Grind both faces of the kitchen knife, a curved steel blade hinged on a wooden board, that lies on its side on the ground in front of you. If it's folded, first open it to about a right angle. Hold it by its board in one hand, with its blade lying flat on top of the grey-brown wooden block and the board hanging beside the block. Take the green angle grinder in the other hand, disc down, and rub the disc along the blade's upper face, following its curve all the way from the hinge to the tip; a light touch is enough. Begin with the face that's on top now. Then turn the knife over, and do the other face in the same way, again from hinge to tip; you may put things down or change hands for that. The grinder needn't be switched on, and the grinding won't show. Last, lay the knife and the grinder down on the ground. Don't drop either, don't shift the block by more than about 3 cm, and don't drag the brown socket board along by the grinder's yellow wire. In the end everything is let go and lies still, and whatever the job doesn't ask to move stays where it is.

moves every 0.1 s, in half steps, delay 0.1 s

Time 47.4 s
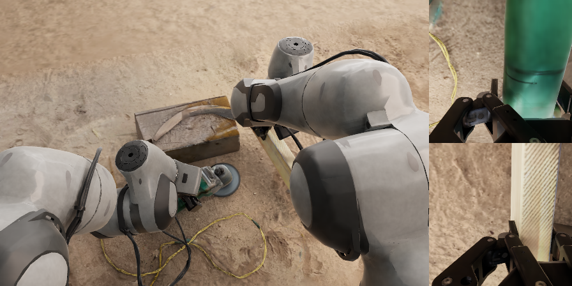C558 R535719388496600504411499455031e544588288 L482735351527594519446498584066e435592268

L499448498
L500418500
L507404506
L508414502
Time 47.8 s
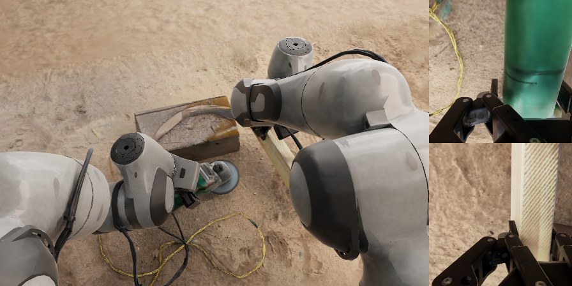C558 R535720389496600504411499455031e544588288 L481726350526595519446498584066e435588262

L503420503
L503416507
L504410509502500500490
L506440508
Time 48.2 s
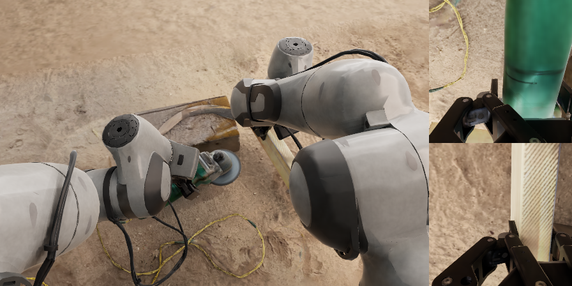C558 R535720389496600504411499455031e544588288 L481712350526595519446498584066e435582251

L500448525499500504490
L492448543496502507490
L490426559496502509490
L497442540
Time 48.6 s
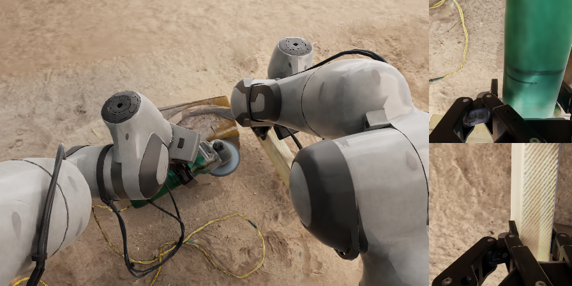C558 R535720389496600504411499455031e544588288 L480702354523596516447499585066e436580248

L499466539496502507490
L492476552493504511490
L485460583493504513490
L490460561498502508490
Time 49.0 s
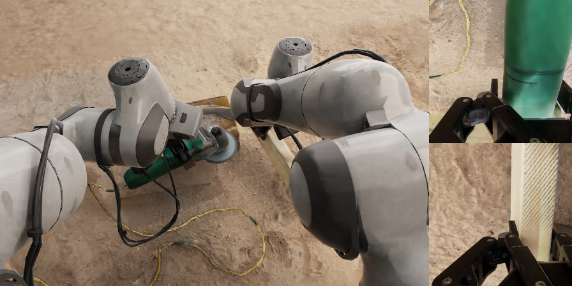C558 R535720389496600504411499455031e544588288 L477697363516598511449499586066e435582252

L497470547496502509490
L498472551493504511490
L492464578493504513490
L498472580495504511490
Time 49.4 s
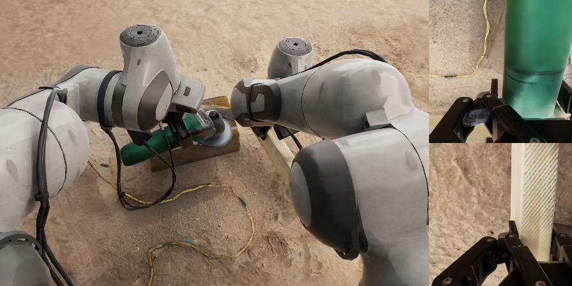C558 R535720389496600504411499455031e544588288 L475693373509599506451499587066e435588262

L509484558495504511490
L520488546496502507490
L510482535
L506486528499500504490
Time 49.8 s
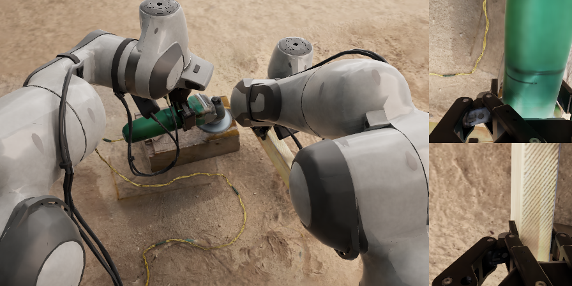C558 R535720389496600504411499455031e544588288 L476693384502600502453500588066e437596273

L512488521
L520492521500502502490
L516490520
L505488515500502502490
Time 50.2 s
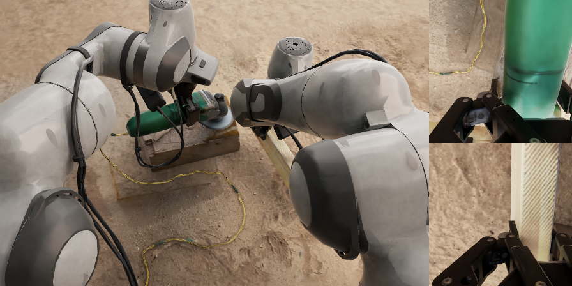C558 R535720389496600504411499455031e544588288 L478695388501600501453500588066e439601277

L507486516
L513488515500502502490
L512488517
L506486512
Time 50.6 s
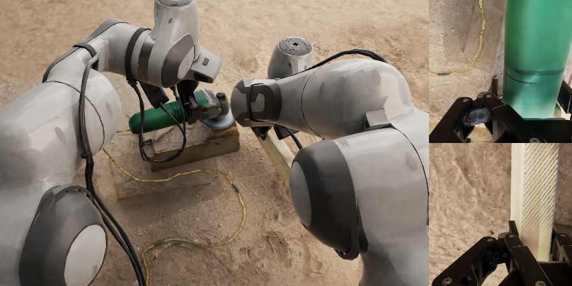C558 R535720389496600504411499455031e544588288 L479696390499600499454500589066e440604279

L503482507
L501482502
L503482503
L503482503
